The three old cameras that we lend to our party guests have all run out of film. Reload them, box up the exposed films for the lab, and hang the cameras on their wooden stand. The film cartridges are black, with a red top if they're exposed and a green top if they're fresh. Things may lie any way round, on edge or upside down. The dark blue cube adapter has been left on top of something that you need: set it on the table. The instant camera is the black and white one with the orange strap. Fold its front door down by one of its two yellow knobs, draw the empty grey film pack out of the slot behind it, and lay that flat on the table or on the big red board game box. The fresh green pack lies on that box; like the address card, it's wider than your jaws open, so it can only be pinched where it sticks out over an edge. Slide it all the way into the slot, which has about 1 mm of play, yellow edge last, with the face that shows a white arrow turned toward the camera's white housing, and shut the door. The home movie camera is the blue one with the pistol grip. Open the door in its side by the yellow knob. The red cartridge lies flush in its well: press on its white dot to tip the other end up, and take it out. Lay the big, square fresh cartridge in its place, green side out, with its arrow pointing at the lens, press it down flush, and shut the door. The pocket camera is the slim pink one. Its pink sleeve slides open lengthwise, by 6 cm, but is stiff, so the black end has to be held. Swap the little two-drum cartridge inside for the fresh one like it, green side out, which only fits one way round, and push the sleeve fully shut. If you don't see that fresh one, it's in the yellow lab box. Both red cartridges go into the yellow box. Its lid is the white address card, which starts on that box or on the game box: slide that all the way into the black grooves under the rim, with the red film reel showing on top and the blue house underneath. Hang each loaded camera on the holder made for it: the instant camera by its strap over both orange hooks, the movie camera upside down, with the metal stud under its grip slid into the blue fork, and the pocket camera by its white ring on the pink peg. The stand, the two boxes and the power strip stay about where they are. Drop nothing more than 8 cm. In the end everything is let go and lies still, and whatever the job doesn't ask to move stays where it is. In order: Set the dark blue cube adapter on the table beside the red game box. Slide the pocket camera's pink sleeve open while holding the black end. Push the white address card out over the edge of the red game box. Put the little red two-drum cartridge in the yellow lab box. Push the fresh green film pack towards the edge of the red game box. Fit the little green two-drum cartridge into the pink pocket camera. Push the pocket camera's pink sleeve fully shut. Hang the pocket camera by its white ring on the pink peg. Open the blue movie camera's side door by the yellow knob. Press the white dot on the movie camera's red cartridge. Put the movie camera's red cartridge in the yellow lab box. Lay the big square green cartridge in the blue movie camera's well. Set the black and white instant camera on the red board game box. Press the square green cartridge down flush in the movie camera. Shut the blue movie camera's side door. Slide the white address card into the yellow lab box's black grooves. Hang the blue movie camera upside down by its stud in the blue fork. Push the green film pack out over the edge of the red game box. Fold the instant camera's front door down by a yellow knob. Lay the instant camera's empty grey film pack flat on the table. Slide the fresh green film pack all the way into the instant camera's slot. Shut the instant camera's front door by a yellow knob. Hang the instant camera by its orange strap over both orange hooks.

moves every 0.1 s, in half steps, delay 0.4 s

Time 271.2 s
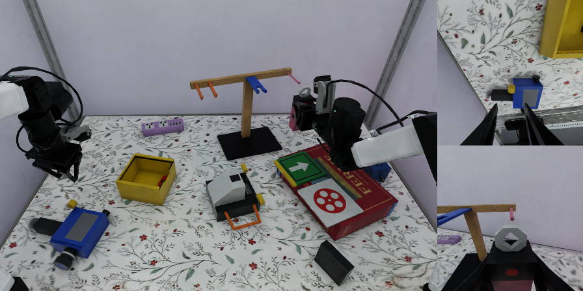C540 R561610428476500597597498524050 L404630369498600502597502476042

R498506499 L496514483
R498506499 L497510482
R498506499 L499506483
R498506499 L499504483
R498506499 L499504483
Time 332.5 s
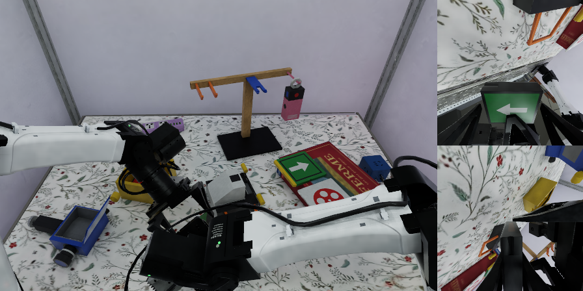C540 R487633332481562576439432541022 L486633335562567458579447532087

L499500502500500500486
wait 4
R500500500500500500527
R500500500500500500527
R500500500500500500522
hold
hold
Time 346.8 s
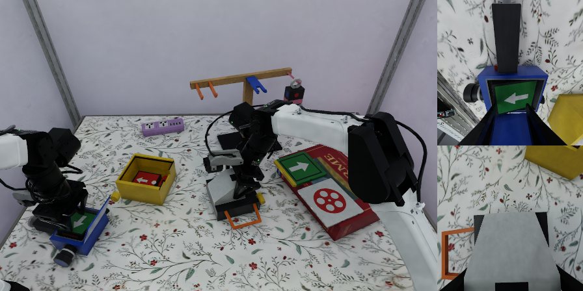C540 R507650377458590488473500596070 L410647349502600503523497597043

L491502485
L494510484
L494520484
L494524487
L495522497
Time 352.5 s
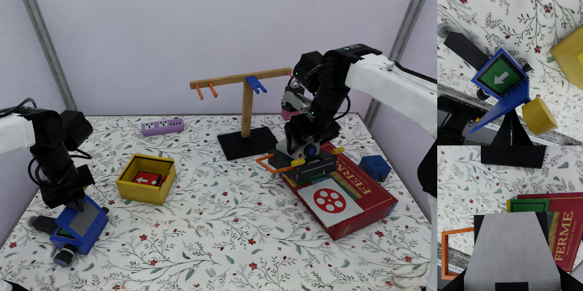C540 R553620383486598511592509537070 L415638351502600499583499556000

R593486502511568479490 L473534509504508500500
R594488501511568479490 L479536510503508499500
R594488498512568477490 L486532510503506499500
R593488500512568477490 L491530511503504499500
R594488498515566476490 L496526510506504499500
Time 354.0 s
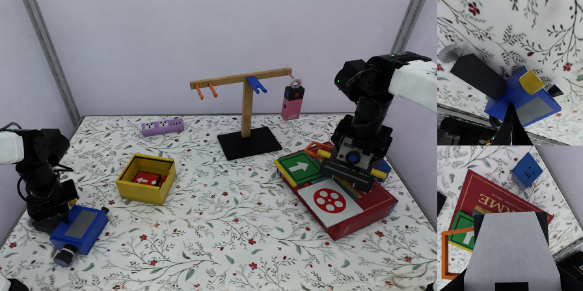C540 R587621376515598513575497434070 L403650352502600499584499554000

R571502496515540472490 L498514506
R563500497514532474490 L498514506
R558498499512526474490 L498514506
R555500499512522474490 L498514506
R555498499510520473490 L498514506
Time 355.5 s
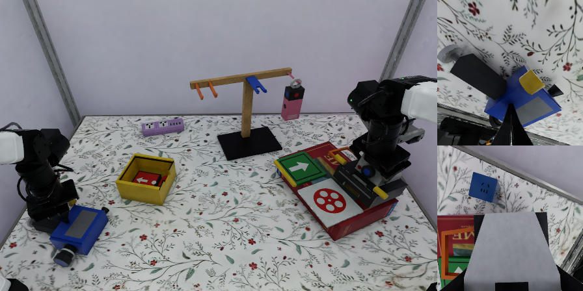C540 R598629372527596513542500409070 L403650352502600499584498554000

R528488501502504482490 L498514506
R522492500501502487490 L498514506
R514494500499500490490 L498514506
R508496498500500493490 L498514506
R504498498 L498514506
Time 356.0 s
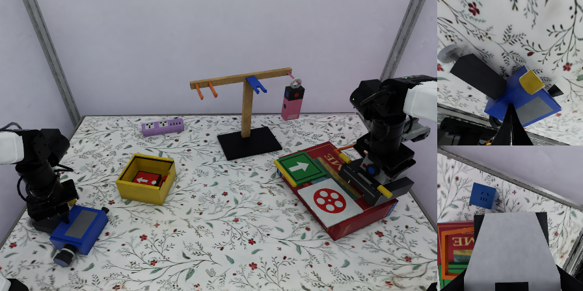C540 R601627372532594514540500408070 L403650352502600499584498554000

L498514506
L498514506
L498514506
L498514506
L498514506
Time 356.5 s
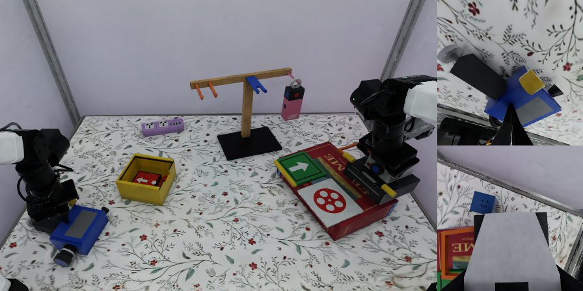C540 R604626372538591515539499408070 L403650352502600499584498554000

L498514506
L498490506
L498466506
L501444506
L504420505
L522418518508502498500
L536426525514504497500
L551444532519504496500
L561452541523504493500
L567458552530502490500
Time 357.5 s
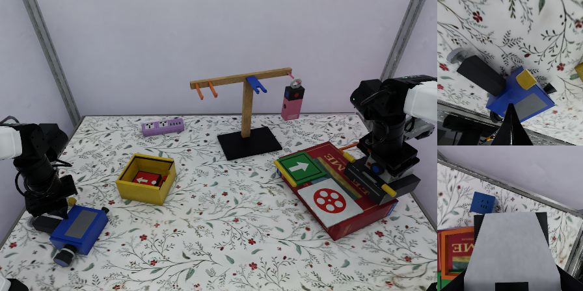C540 R604626372538591515539499408070 L403645354502600501584498554000

L568458564534500488500
L574458573537500486500
L578458575538500484500
L583460579538500481500
L586462578536500480500
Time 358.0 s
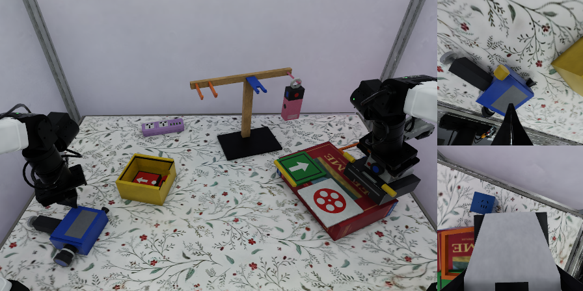C540 R604626372538591515539499408070 L411641359503600508587493549000

L589464576536500478500
L595464574534502476500
L599462572535502475500
L603460570533502474500
L606458567534502472500
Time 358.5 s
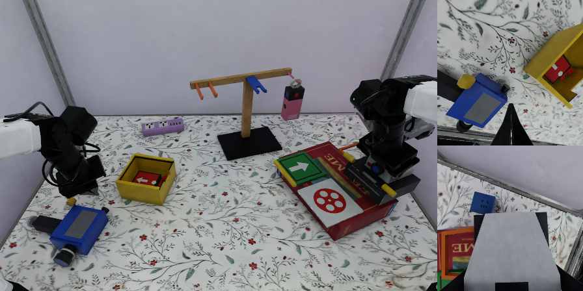C540 R604626372538591515539499408070 L422640367508597522587482546000

L607458566533504471500
L610456562532504468500
L612456559532504468500
L615454554530504467500
L617452551530506467500
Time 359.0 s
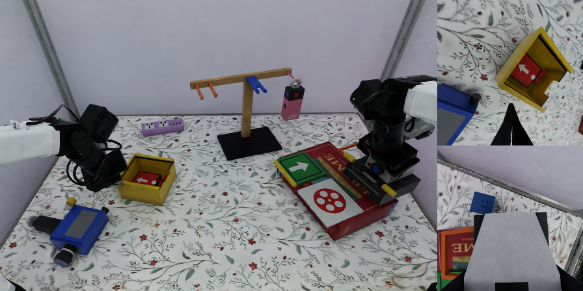C540 R604626372538591515539499408070 L437641377518591537586468539000

L619452544529506466500
L618450542527506465500
L623448538526506462500
L625448534526508462500
L628446529526508459500
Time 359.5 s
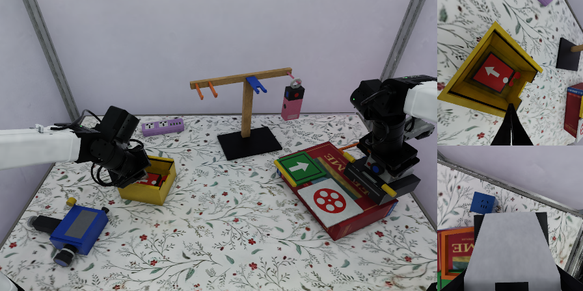C540 R604626372538591515539499408070 L452641383528584546583454532000

L630444526526508459500
L629442520525508457500
L630440516524508458500
L627440512522510457500
L625440508522510457500
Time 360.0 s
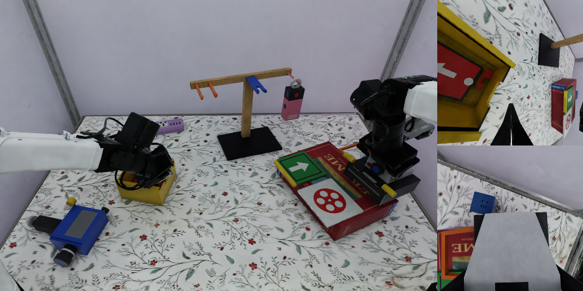C540 R604626372538591515539499408070 L467642385539576552578443526000

L624438503521510456500
L626436499521510456500
L627434493520510453500
L628436489518512452500
L626434485518510452500
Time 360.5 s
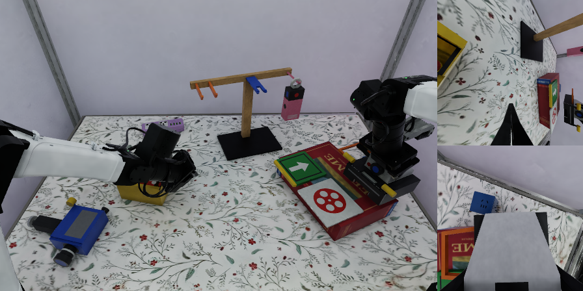C540 R604627372538592514539499408070 L485643385551566555570431518000

L625430482517510451500
L624428477517512451500
L620426474517512451500
L615428471515512450534
L613430467513510449534
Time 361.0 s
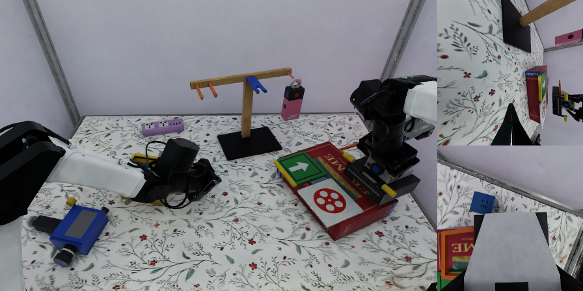C540 R604627372538592514539499408070 L501645381564555554559420512000

L609430463513510449527
L607430459512512451500
L602430456511512450500
L600428454509512449500
L596430450509512449500
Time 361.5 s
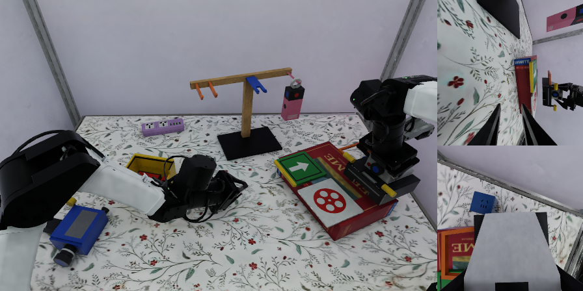C540 R604627372538592514539499408070 L518647373576541551544411506033

L594434446509512449500
L590434444506512449500
L587434444506512449500
L583430448505512451500
L578428455505512451500
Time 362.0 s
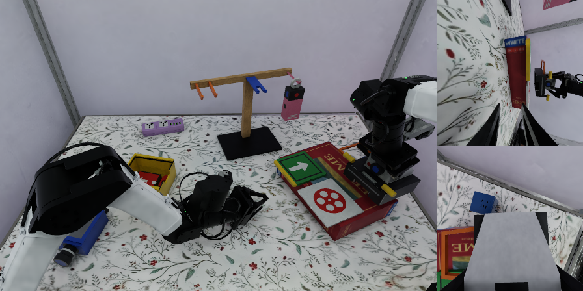C540 R604627372538592514539499408070 L530650365583529547531405504033

L566426464503510457500
L561428475505508463500
L556430483506506468500
L555432488507506471500
L550438489505506473500
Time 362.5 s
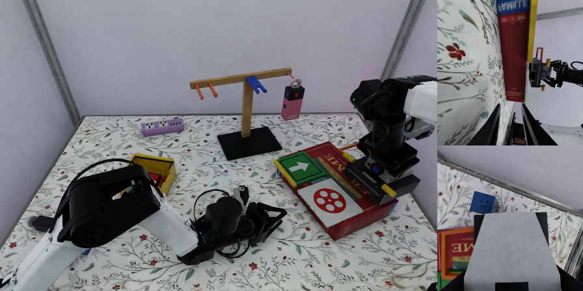C540 R604627372538592514539499408070 L541652356590516541516401503033

L544448487505506477500
L541450488504506479500
L539454487505506482500
L539458487505506482500
L534458484504506483500
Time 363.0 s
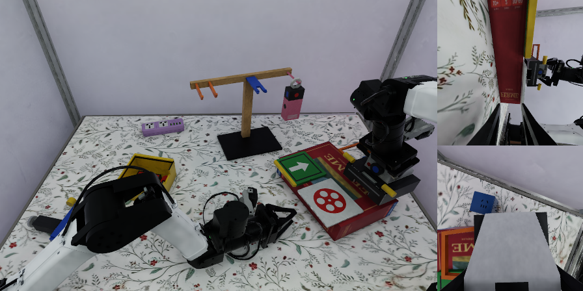C540 R604627372538592514539499408070 L547651356591509541508400502033

L530460483502506485500
L525460480503506488500
L525462480503506488500
L525462480503506488500
L525460480503506488500
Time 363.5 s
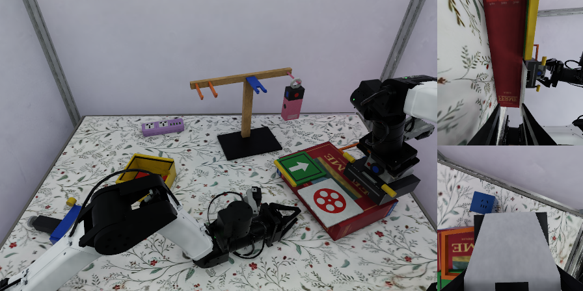C540 R604627372538592514539499408070 L549651357591506541505400502033

L522462483503504488500
L516466489502504489500
L507476497501502491500
L501486503
L498492503
L498494503
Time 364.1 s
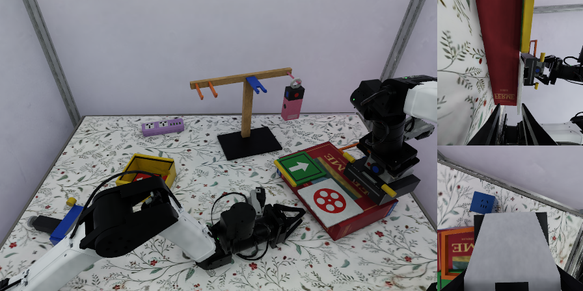C540 R604627372538592514539499408070 L552648354592502539502400501033

L498498503
hold
hold
L503498502
L508498503
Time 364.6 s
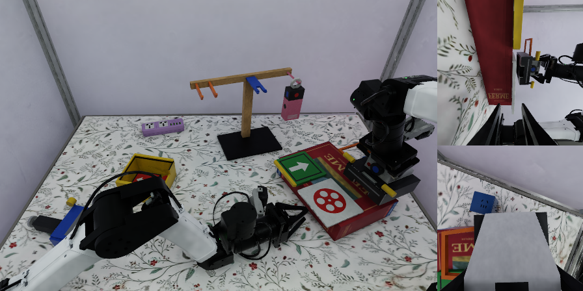C540 R604627372538592514539499408070 L553646354592500538500400501033

L513496506
L515498507
L515508507
L513520506498500506500
L514528509497500508500
L514530509496500510500
L510528506496500510500
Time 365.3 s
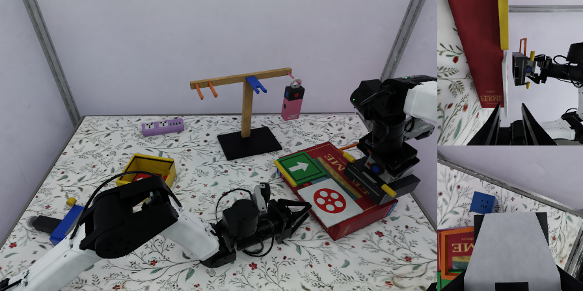C540 R604627372538592514539499408070 L554642355592496538496400500033

L505526503496500510500
L501524503496500510500
L501524503496500510500
L501524503496500510500
L501522503497500508500
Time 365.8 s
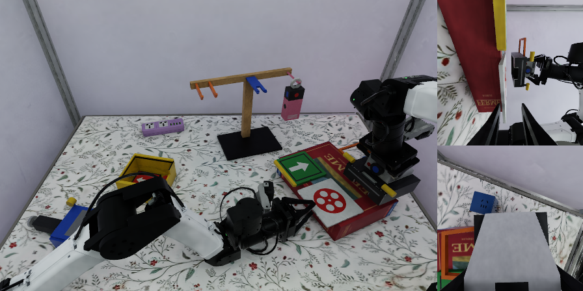C540 R604627372538592514539499408070 L557642356592495538495400499033

L501520503497500508500
L501514503
L501510503
L499504502
hold
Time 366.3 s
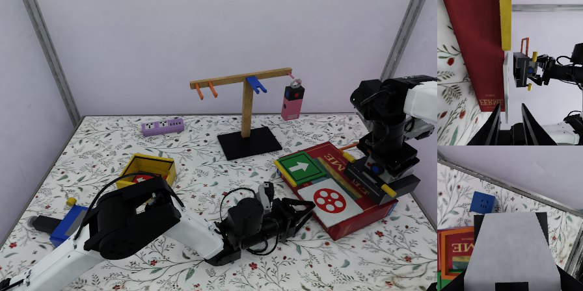C540 R604627372538592514539499408070 L557644356592498538498400500033

hold
hold
L505498503
L510498506
L516496508
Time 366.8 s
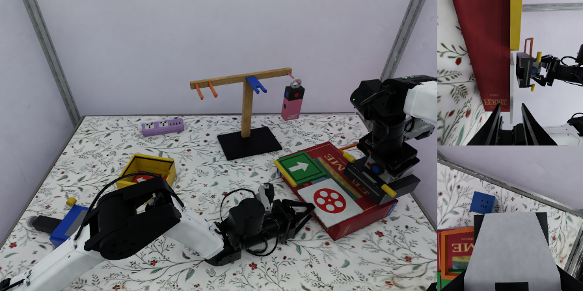C540 R604627372538592514539499408070 L557645356592500538500400501033

L516498508
L516500508
L516502508
L515504510
L516504508
L510504506
L507504504
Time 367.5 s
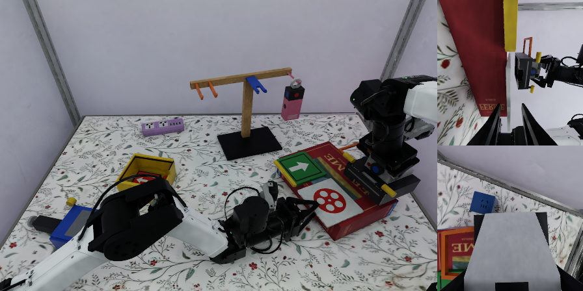C540 R604627372538592514539499408070 L560644357592499538498400501033

L501504503
L501504503
hold
hold
hold
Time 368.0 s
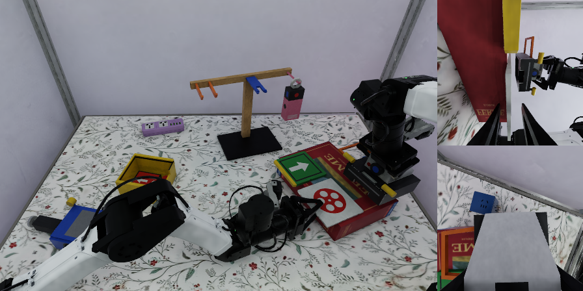C540 R604627372538592514539499408070 L562645358592499538499400501033

L500496500
L498494499
L499494497501500498466
L499494497501500498466
L499494497501500498481
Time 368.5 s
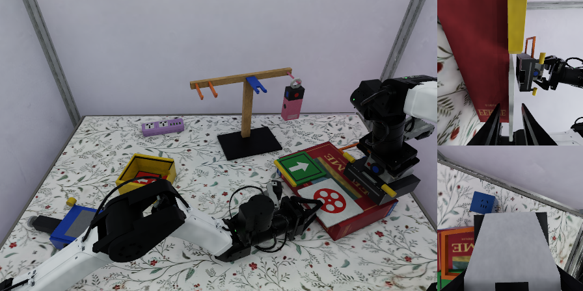C540 R604627372538592514539499408070 L562645358592500538499400501033

hold
L499496497
L499496497
L499496497
hold
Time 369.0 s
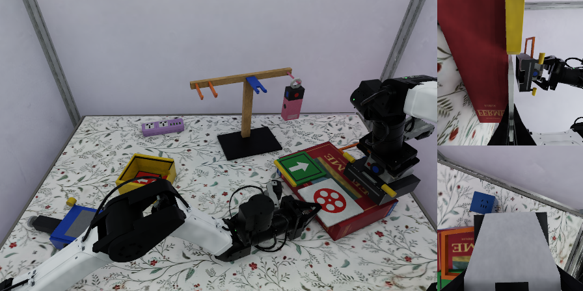C540 R604627372538592514539499408070 L562645358592500538499400501004

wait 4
L497482498
L493468496
L492452495
L490438494
L492424495
L492412495
L492404495
L492402495502500494496
L486406500
L478414505502496497496
L459432519501490498496
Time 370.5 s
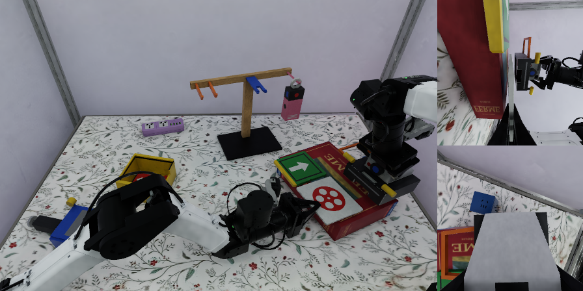C540 R604627372538592514539499408070 L561640358592502538501400502004

L447444535502486497496
L434454548502480497496
L426458557502476494496
L423452558503474492496
L425438552506474487496
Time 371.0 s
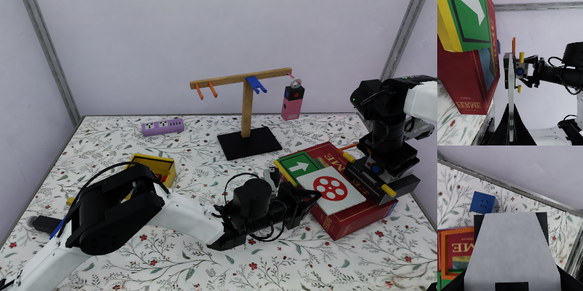C540 R604627372538592514539499408070 L558631357592502539501400501004

L424428549507474485496
L421426547508474484496
R479500492 L417430545508474484496
R460502482 L414432545508472484496
R437502472501500498490 L414438542509472486496
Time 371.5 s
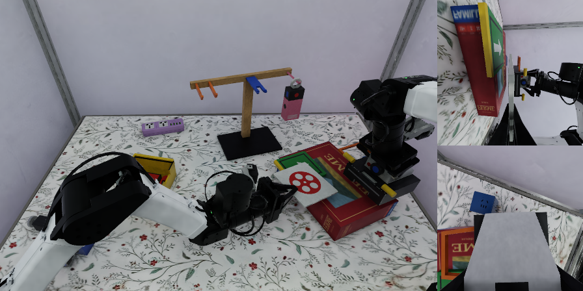C540 R604627372538592514539499408070 L545634365587507549506400504004

R428502464502500497490 L415438541509472486496
R430500461503504495490 L412440539509472486496
R439500459503508495490 L410440538509472486496
R443498459504510493490 L408444534509472486496
R445498460504510490490 L407446531509472486496
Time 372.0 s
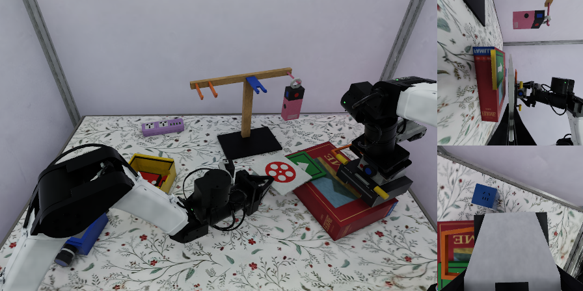C540 R597627371537592516541500409070 L531632371580507560505400504004

R458506466502508489490 L408446529509472486496
R469514474502508489490 L407448527509474486496
R491524485502508489490 L407450524507474488496
R505534492500508488490 L406452521507474488496
R511532498499506487490 L407454517507474488496
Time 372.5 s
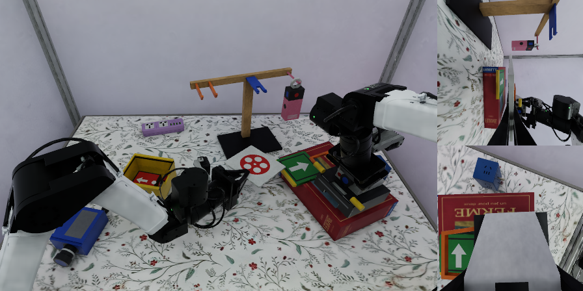C540 R580627363535592519542502409070 L514631377570506571505400504004

R510520504500504488490 L408456515509474489496
R506512509502502489490 L407460512509474489496
R507512507502500489490 L407462512509472489496
R507512507499500490490 L409462509509474489496
R508512505499500490490 L410464507508474491496
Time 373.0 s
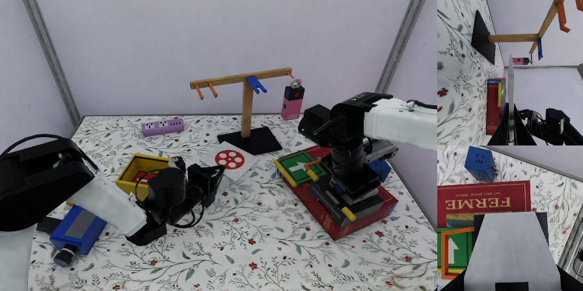C540 R578630360536592517539502408070 L499630379561505579504400504004

R507510504499500490490 L434462508508480491496
R505506503500500493490 L439464506508480491496
L446468503508482491496
L441474500507482493496
L451474502506486494496
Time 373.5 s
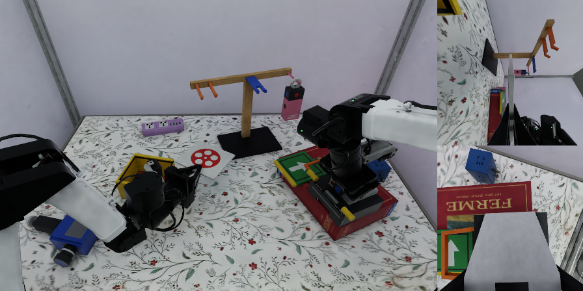C540 R578631361538591518538502408070 L485629380552505585503400503004

L457470504507486493496
L462470504507488493496
L463476503506488494496
L463478503504488493496
L463478503506488494496
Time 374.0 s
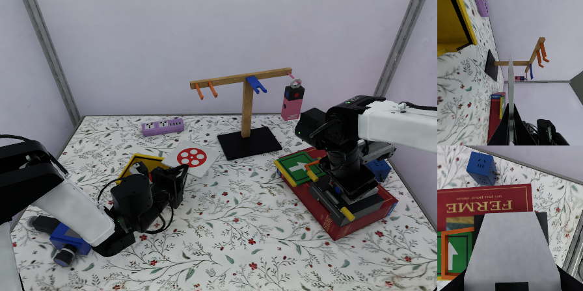C540 R579631361540590518538502408070 L477629379546504589503400503004

L464476501506490494496
L466478502506490494496
L473476502506490494496
L479476503506492494496
L485478502506492494496
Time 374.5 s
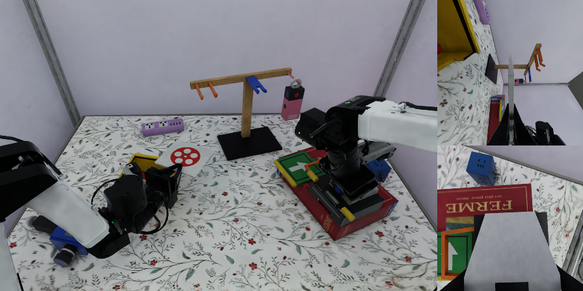C540 R579631361540590518538502408070 L473628379543503590502400503004

L485478502506494494496
L485478502506494494496
L486480500503494495496
L487482501503494495496
L491486504502496497496
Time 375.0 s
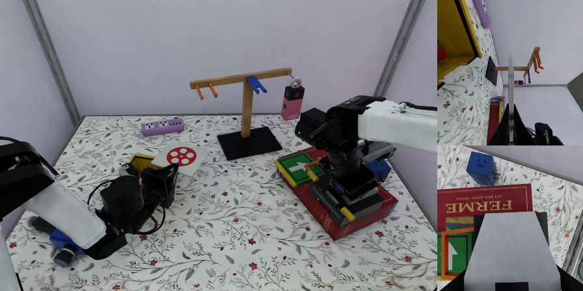C540 R579631361540590518538502408070 L471628379541503591502400502004

L493496503
L497504501
L500506500
L503504499
L503504499
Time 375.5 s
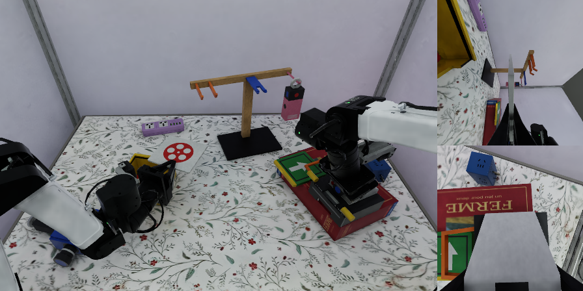C540 R579631361540590518538502408070 L469625379539499592499400500004

L503502499
L503504499
L503504499
L503504499
L503502499
L503504499
R498504499 L503504499
R498508499 L503502499
R498512499
R497514501
R495516504
R493516507502498501490
R491512511
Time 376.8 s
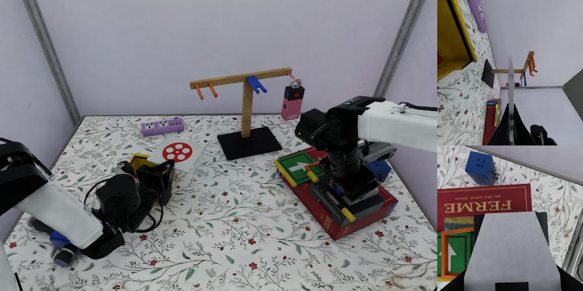C540 R579632360541590517538500408070 L469625379538500592499400500004

R491508511
R491506511
R491506511
R491506511
R491506511
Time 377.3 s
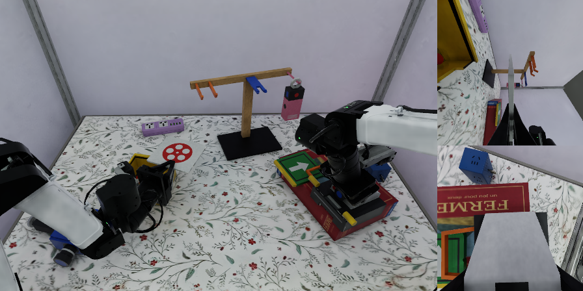C540 R580634360542589516538499408070 L469625379538500592500400501004

R491506511
R491506511
R492506509
R493504507
R493504507
R494504506
R494504506
R494504506
R494504506
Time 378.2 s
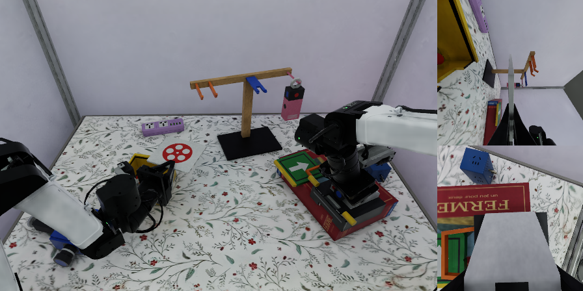C540 R580634360542589517539499408070 L469625379538500592500400501004

R494504506
R492504505
R492504505
R492504505
R492502505
R496500502
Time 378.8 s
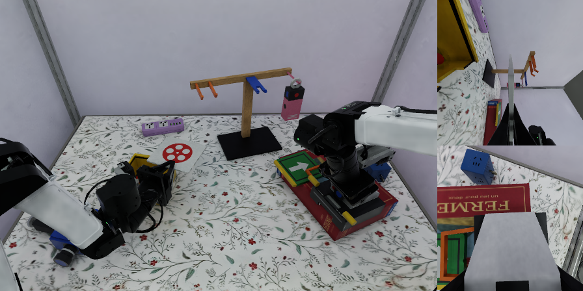C540 R580634360543589517539499408070 L469625379538500592500400501004

R500496500
R500496500
R500496500
R500496500501500506524
R500496500501500506524
R501496498500500504520
R508496484
R509496482494502498500
R508494484
R510494485
R500472481
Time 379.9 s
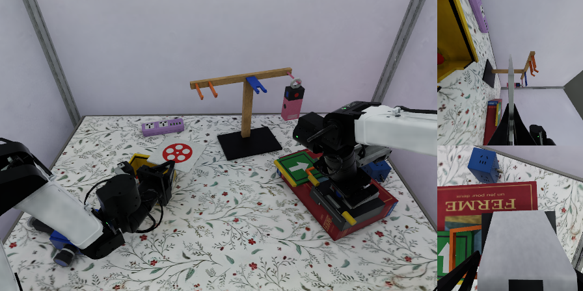C540 R578634362540589520540503409093 L469625379538500592500400501004

R490450479
R475426479
R463408484
R457414489506496506500
R459430493506492509500
